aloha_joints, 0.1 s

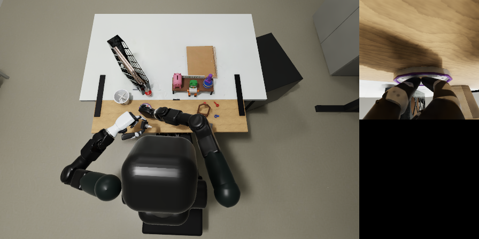R joints -75 5 106 43 -80 -3 -6, 471 187 4, 61 38 -70, -51 86 1, 0, tips 4 65 208, 12 83 200, -3 55 138, -25 64 135, -47 75 136. L joints -9 52 -11 -42 7 4 -15, 298 142 230, -4 -96 -27, 89 -16 42, 37, tips 7 46 189, 16 136 185, 25 88 133, 47 96 126, 69 107 120. Camera 31 -35 1120, 32 0 -95, 4 -100 1
[-0.156, 0.906, -0.191, -0.728, 0.121, 0.070, -0.258, 0.39, 0.007, 0.046, 0.189, 0.016, 0.136, 0.185, 0.025, 0.088, 0.133, 0.047, 0.096, 0.126, 0.069, 0.107, 0.120, -1.316, 0.092, 1.844, 0.751, -1.393, -0.048, -0.113, 0.00, 0.004, 0.065, 0.208, 0.012, 0.083, 0.200, -0.003, 0.055, 0.138, -0.025, 0.064, 0.135, -0.047, 0.075, 0.136]

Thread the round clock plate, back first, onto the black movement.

[-0.156, 0.906, -0.191, -0.728, 0.121, 0.070, -0.258, 0.00, 0.007, 0.046, 0.188, 0.016, 0.136, 0.185, 0.025, 0.088, 0.133, 0.047, 0.096, 0.126, 0.069, 0.107, 0.120, -1.314, -0.050, 1.862, 0.517, -1.418, 0.002, -0.004, 0.00, 0.004, 0.065, 0.208, 0.012, 0.082, 0.200, -0.003, 0.055, 0.138, -0.025, 0.064, 0.135, -0.047, 0.075, 0.135]
